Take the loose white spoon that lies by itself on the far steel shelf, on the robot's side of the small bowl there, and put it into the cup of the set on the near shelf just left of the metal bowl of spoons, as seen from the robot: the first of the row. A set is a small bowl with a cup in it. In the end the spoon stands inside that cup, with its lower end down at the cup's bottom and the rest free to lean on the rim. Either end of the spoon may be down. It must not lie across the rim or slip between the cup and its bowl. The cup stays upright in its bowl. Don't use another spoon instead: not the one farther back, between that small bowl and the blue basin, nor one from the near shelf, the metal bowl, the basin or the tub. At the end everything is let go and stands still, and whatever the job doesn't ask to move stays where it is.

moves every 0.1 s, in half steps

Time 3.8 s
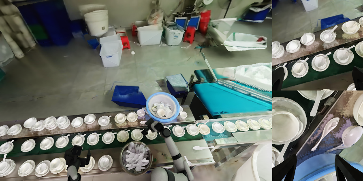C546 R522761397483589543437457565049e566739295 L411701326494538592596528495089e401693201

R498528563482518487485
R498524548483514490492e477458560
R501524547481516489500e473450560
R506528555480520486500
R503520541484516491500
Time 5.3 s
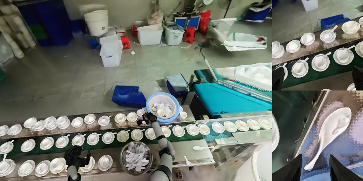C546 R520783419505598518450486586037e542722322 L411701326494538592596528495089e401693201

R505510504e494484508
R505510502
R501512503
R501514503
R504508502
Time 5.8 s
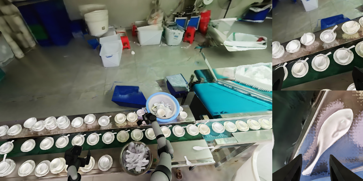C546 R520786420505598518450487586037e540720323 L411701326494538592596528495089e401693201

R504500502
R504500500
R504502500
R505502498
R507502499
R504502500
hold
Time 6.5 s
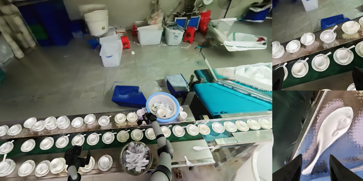C546 R521786420505598518451487586037e540720324 L411701326494538592596528495089e401693201

hold
hold
hold
R499512506
R500522509501502498500
R498518505
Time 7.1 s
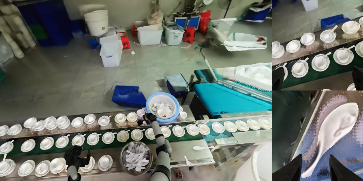C546 R522789421506598518451487586037e537719325 L411701326494538592596528495089e401693201

R492514503
R498510505
R499508502
R497508501
R497506503
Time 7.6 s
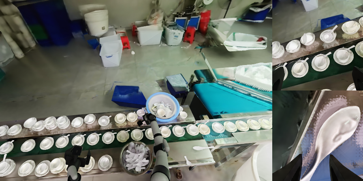C546 R522791422506598518451487586037e533718326 L411701326494538592596528495089e401693201

R497508501
R496508500
R498508495500500500495
R501508492500500500495
R504506495500500500490
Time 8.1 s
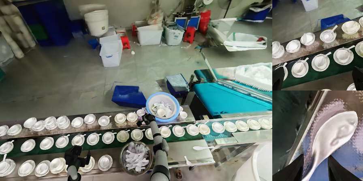C546 R520792422506598519449486585031e533717326 L411701326494538592596528495089e401693201

R511508494498502499490
R507508494500502500490
R507508494498502499490
R504508495497502501490
R504506495497502501491e503510497
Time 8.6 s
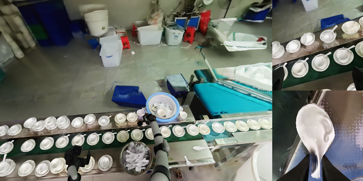C546 R522792422506598519451486586017e534717326 L411701326494538592596528495089e401693201

R502508495498502499492e504512495
R501508494498500499495
R501506494498500499495
R500506496498500499505
R502506495
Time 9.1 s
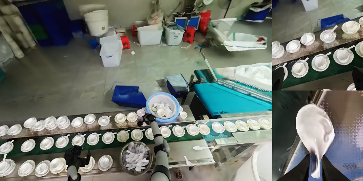C546 R521792422506598520450486585017e534718326 L411701326494538592596528495089e401693201

R501504498
R503504497
R503504497
hold
hold
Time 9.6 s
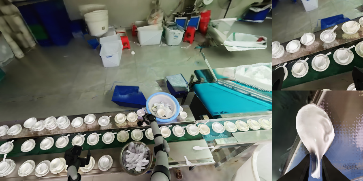C546 R521792422506598520450486586017e535719325 L411701326494538592596528495089e401693201

hold
R493484492
R487466485
R483436479502496501500
R480406480504492500500
R478398477504482500500
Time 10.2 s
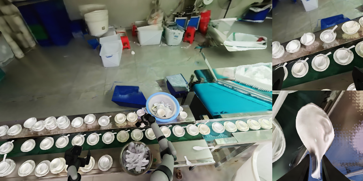C546 R516781414504598517446488583017e546722320 L411701326494538592596528495089e401693201

R470404473504474500500
R465412471504468500500
R460416473504466500500
R474440490505480498500e516456503
R489466504505492498500e508466506
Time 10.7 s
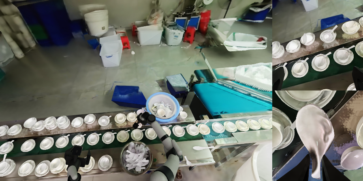C546 R507767407501598517428489569017e553717319 L411701326494538592596528495089e401693201

R500480511
R504482515505502502500
R501484512
R497482512
R499488508
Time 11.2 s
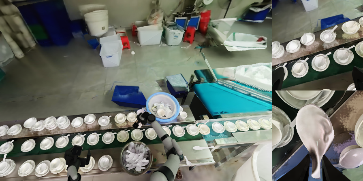C546 R507766407501598518428488569017e554715319 L411701326494538592596528495089e401693201

R498490505
R498492504
R499496502
hold
hold
R487490501502494501500e499494502
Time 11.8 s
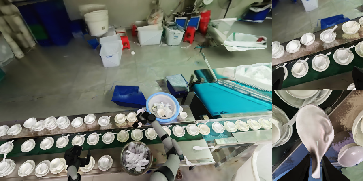C546 R507765408500598519428487569017e553714319 L411701326494538592596528495089e401693201

R450466495511480500500e498478505
R399438481520458500500e499456508
R354420449524436500500e495436511
R331410417525424498500e491420509
R339424376521418496500e492410503
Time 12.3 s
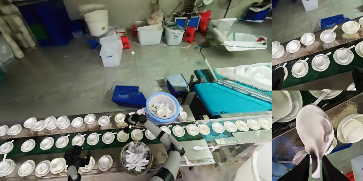C546 R476749395487594533406478526017e553701320 L411701326494538592596528495089e401693201

R362454339513416495500e494406495
R397484311501418492500e495406487
R438502303493426490500e495410482
R473512312489438491500e497420477
R502520336487450490500e498434475
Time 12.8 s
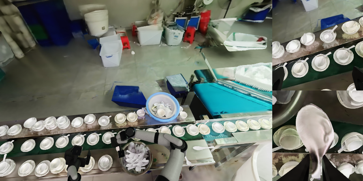C546 R456748348475595516408481464017e551680317 L411701326494538592596528495089e401693201

R516518373487464490500e498450479
R515510423491478491500e498470486
R508504468497490497500e498488495
R502502490
R501502492
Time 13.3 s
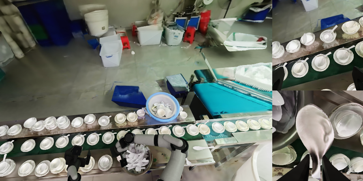C546 R458750335476597508413482454017e551674315 L411701326494538592596528495089e401693201

R502504495
R502504495
R501504494
R501502494
hold
hold
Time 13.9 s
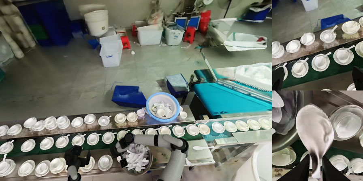C546 R458750334477597507413483453017e551674315 L411701326494538592596528495089e401693201

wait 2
R487498501507500503500
R476498500514498508500
R457496498522498514500
R447494500529496518500
R443494494531494518500
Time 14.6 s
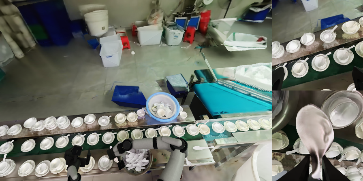C546 R450749334468591526416485447017e550675315 L411701326494538592596528495089e401693201

R446496493531496518500
R451496496531496518500
R453496496531496518500
R459498499529496519500
R461500498529496518500
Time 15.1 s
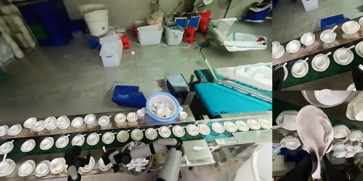C546 R438748334452574548422489439017e547679318 L411701326494538592596528495089e401693201

R468500499531496518500
R469500497531496518500
R472502498531498518500
R472502503531498518500e467524514
R479508508531498518500e468526512
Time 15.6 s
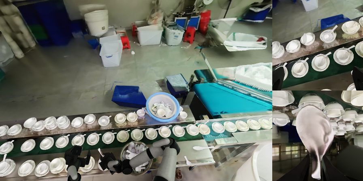C546 R431748332438548562427496432017e541686321 L411701326494538592596528495089e401693201

R481508509534498517500
R476532505519500511500
R471556502505502504500
R472556503501504503500
R485550500
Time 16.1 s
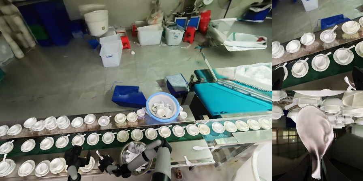C546 R425759332435536567429500430017e533696323 L411701326494538592596528495089e401693201

R495542502
R500536504
R500526504
R500520504
R499518506
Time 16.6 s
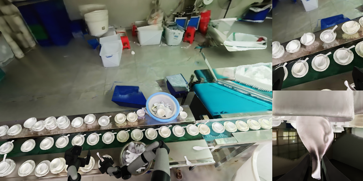C546 R425766332435536567428500430017e531702323 L411701326494538592596528495089e401693201

R499516506
R500512504e487502501
R500510504e487500501
R498512504
R500508511
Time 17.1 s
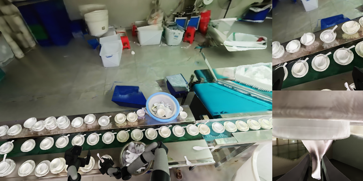C546 R425769332435536567429500430017e529704323 L411701326494538592596528495089e401693201

R500506509
R499504506
R500504504
R500502504
R502502505
R502502505
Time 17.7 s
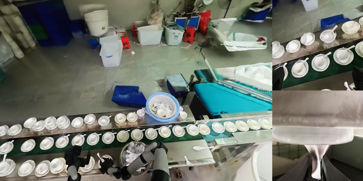C546 R425770332435536567428500430017e529704323 L411701326494538592596528495089e401693201

R501502503
hold
hold
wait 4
R501500503500500500529
R500500500501500503529
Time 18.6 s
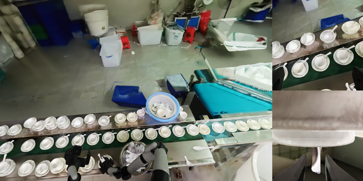C546 R425770333435535568428499431034e529704323 L411701326494538592596528495089e401693201

R500500500502500501519
hold
hold
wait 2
R503480497
R505464494
